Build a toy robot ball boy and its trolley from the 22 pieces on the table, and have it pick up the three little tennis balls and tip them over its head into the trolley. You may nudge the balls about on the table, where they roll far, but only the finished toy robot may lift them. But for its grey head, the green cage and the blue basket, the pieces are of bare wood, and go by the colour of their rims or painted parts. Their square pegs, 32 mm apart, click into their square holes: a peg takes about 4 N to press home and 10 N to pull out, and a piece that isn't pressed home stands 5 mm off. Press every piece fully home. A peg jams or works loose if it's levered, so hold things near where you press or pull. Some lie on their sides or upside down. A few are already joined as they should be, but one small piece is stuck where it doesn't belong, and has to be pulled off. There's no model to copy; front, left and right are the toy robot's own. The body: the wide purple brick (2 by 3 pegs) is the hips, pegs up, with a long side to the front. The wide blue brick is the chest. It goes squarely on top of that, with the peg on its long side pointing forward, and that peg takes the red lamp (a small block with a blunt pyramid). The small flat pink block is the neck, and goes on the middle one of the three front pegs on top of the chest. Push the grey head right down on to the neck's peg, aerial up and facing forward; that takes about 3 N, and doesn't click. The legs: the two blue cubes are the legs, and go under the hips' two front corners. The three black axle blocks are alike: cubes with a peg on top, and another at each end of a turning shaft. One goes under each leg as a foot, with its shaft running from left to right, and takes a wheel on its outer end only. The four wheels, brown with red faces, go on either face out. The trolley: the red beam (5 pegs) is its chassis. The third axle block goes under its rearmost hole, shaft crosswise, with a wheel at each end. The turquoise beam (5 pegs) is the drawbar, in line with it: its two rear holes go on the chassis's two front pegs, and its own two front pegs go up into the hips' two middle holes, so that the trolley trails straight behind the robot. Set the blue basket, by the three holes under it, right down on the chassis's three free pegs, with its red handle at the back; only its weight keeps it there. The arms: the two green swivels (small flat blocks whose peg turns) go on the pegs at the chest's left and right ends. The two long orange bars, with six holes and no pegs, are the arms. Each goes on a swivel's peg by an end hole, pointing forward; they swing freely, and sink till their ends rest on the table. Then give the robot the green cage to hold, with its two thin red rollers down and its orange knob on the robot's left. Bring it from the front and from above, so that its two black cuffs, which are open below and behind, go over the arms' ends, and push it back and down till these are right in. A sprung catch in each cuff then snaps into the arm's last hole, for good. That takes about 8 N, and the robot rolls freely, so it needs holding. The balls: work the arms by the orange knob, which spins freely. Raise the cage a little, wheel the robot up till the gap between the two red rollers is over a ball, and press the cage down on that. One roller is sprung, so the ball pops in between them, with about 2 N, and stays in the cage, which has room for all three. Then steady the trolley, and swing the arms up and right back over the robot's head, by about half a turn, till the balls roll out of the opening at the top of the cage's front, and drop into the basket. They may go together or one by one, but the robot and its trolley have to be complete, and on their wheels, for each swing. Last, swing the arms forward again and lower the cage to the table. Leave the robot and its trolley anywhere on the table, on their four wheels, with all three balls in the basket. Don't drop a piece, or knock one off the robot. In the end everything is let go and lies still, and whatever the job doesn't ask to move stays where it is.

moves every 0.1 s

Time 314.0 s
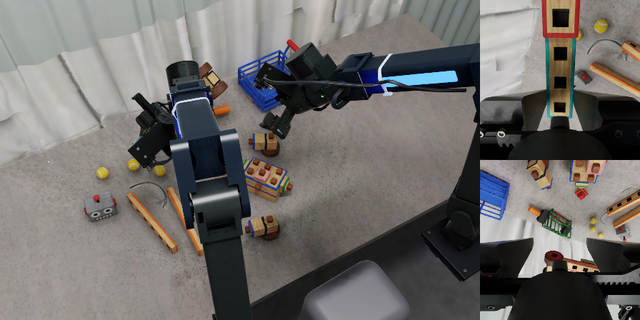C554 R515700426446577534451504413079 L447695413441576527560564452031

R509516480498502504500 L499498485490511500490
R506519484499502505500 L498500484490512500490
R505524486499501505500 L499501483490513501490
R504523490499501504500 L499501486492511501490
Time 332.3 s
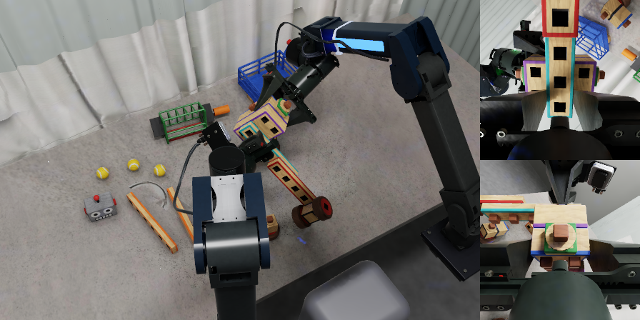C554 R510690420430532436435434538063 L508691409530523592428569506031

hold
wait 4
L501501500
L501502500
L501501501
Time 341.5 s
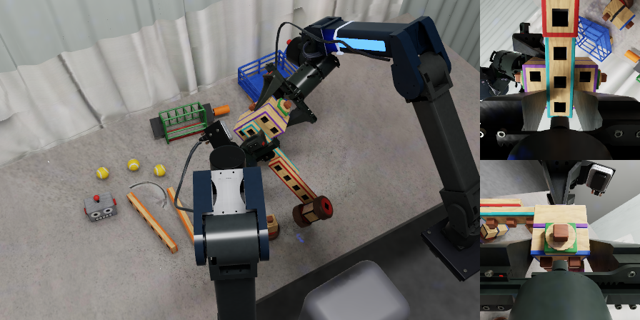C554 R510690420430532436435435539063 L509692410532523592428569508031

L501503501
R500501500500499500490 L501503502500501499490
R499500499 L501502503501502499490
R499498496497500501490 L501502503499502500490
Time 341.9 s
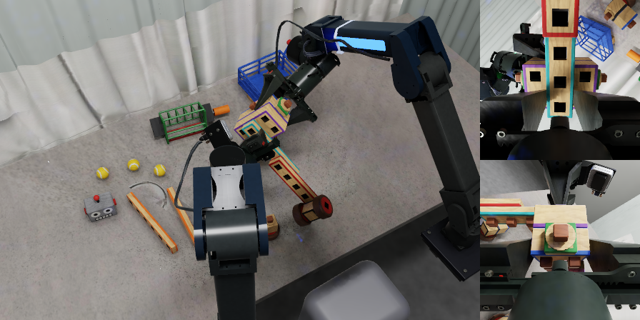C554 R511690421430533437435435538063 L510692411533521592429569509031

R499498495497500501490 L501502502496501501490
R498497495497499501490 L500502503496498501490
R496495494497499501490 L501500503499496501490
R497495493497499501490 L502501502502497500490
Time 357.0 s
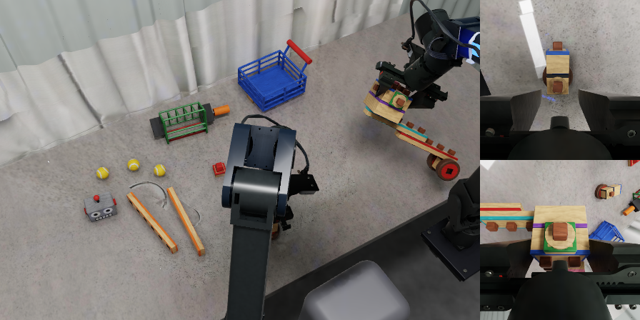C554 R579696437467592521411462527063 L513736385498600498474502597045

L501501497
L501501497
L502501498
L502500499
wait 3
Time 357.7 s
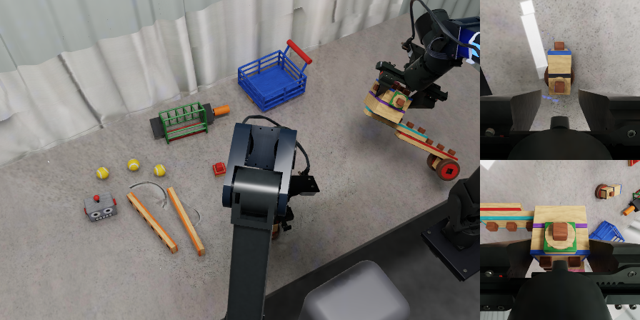C554 R579696437467592521411462527063 L514736384497600497475502597045

hold
L501506501500499500500
L502511501500497500500
L501515501
L500514502
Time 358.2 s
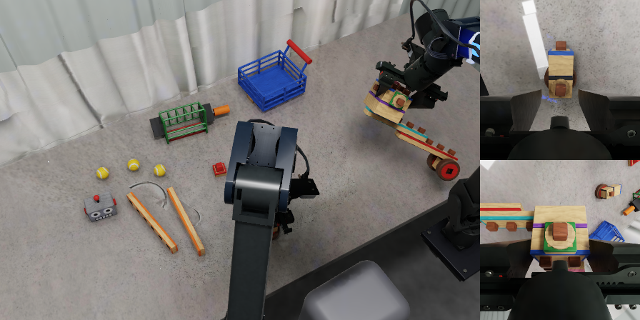C554 R579696437467592521411462527063 L514740384497600496473503596045

L500510501
L500508501
L499507501
L499508500
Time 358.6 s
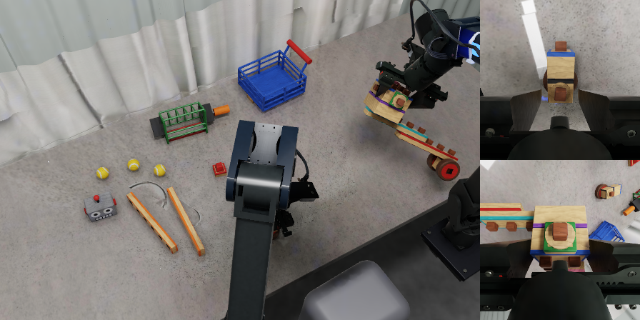C554 R579696437467592521411462527063 L514743384497600496473503596045

L499507501
L499508501
L499508501
L499506500
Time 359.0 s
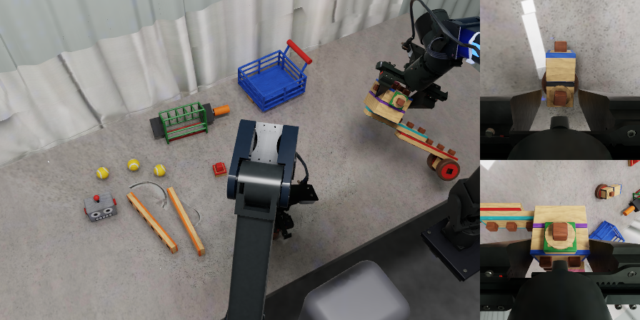C554 R579696437467592521411462527063 L514746384497600496473503596045

L499503500
L499502501
L499501500500500500460
L499501500500500500460
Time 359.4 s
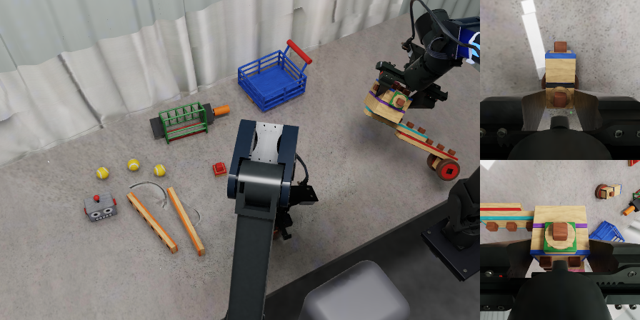C554 R579696437467592521411462527063 L514746384497600496473503596031

L499500501500499500469
L499500501501499500470
L499500501501500500470
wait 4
L499491500499498499490
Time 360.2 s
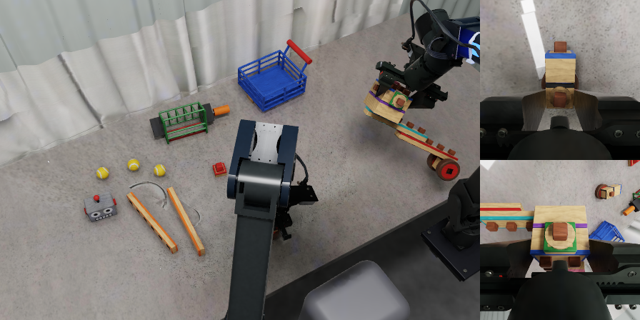C554 R579696437467592521411462527063 L514746384498600496473503596031

L499481500498496499490
L500479501496492497490
L501484500495488495490
L500492498492484494490
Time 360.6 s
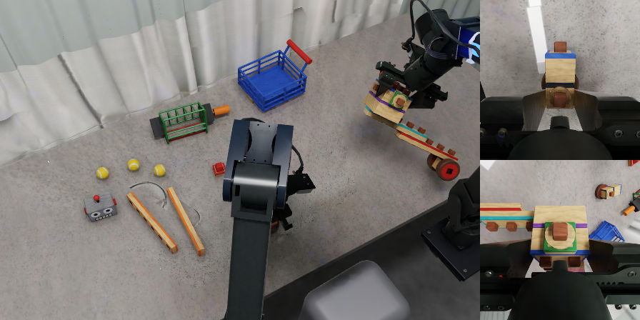C554 R579696437467592521411462527063 L514740386502600493462507592031

L500495498491482494490
L501496499491481493490
L501496498490481493490
L501496499490481494490
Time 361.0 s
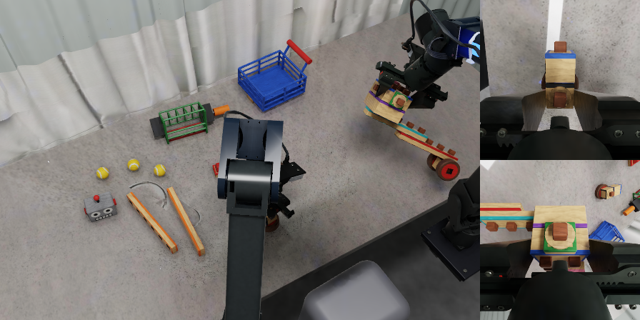C554 R579696437467592521411462527063 L514739387513598486442519579031

L501496499490481494490
L500495499490481494490
L500494499490481494490
L501494499489481494490
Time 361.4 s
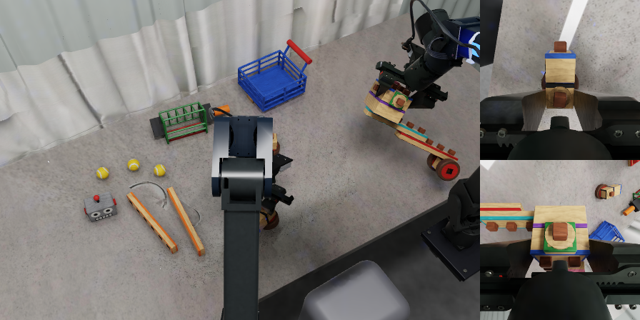C554 R579696437467592521411462527063 L513737388524595480426531560031

L501494500489481494490
L501493500489481494490
L500492500488481494490
L500492500488481494490
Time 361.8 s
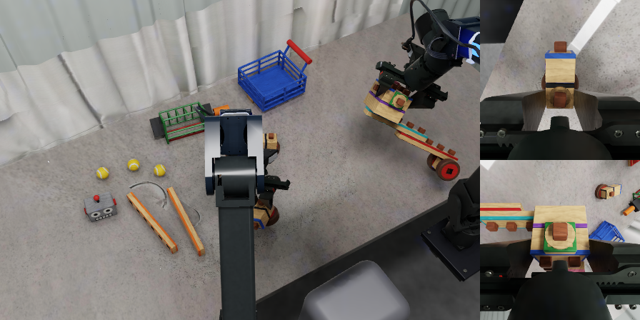C554 R579696437467592521411462527063 L513735390536590476417542536031

L500492500488481494490
L500491500488482495490
L500491501488482495490
L500493501487482494490
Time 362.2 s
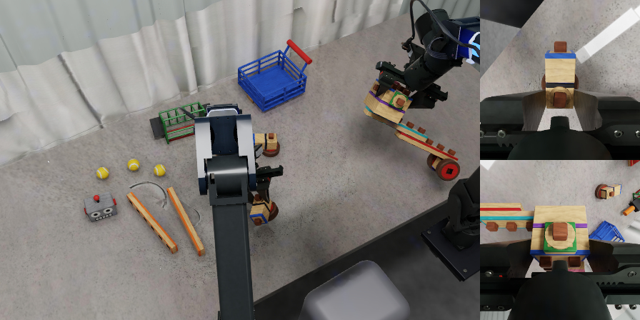C554 R579696437467592521411462527063 L512732392547585475414550510031

L499494501487481494490
L499497501486482494490
L499498501486482494490
R497500501502498500490 L499500501486482494490
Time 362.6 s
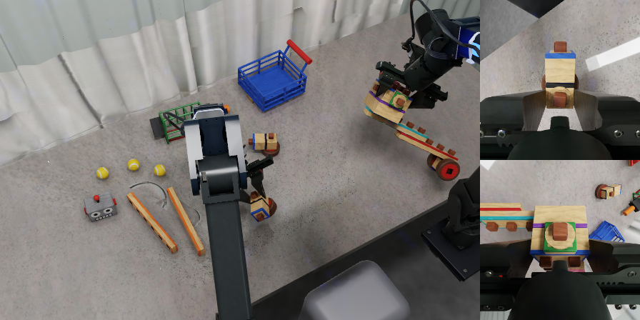C554 R579696437467592521411462527063 L510732395558578475419555482031

R494499503503496500490 L499499502486482494490
R482498508507490500490 L498499503487483494490
R473496513511485500490 L498499502486483494490
R467494516514483501490 L497499502486483494490
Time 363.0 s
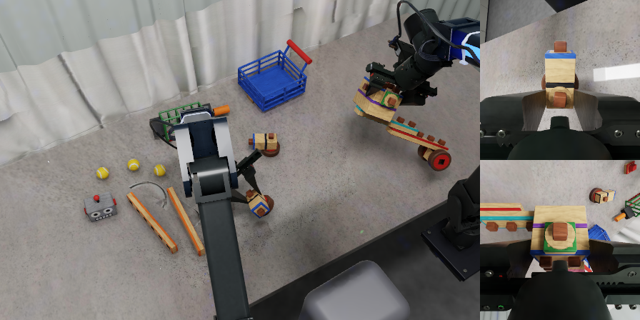C554 R572696438465590524409461512063 L508733397568570479429556457031

R466493516515483501490 L497499502485483494490
R464493514515483501490 L497499503485483494490
R464494512515482501490 L497499503485483494490
R463496510516482501490 L496499503485483493490
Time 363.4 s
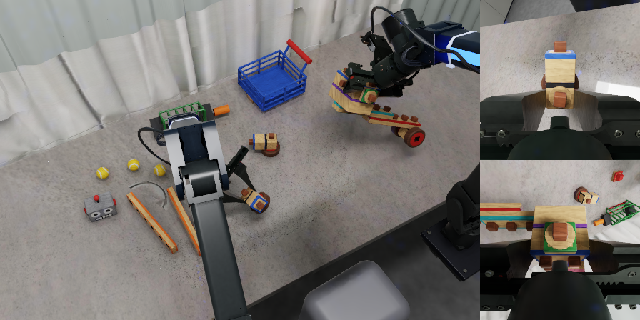C554 R560695441458586530409460485063 L506734400577562484445551434031

R462497509516483502490 L496498504485484493490
R461501505516483503490 L495498504484484493490
R461503503516483503490 L495498503484484492490
R461503500517483503490 L494498503484484492490
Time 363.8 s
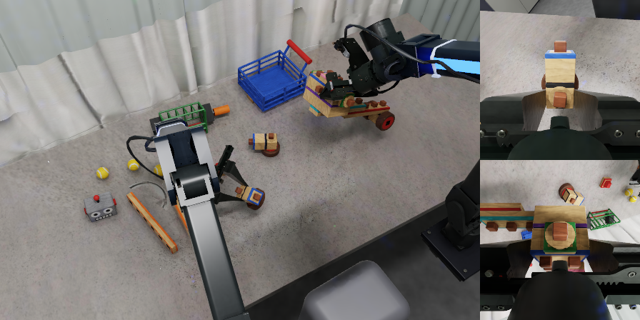C554 R547698440449579533417463459063 L502735403584554491464542417031

R461501499518483504490 L494498503484484492490
R461500497518483504490 L495497504484485492490
R460498495518484505490 L495497503484486492490
R460497491518484505490 L496494501487489493490
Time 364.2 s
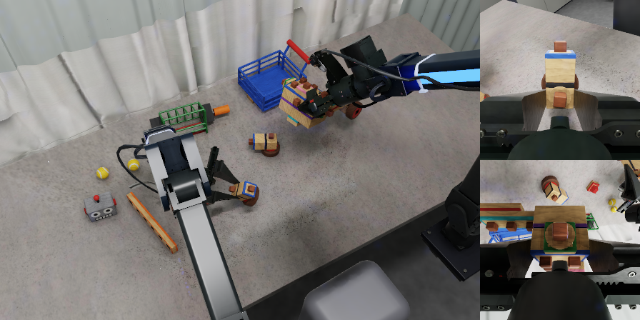C554 R534702435439572534429470436063 L498736406589546499483530406031

R461496489518484506490 L498490499489491494490
R463494486519484507490 L501490499493495496490
R463493484519484507490 L502491498495497497490
R464492482519484508490 L503492498497499498490
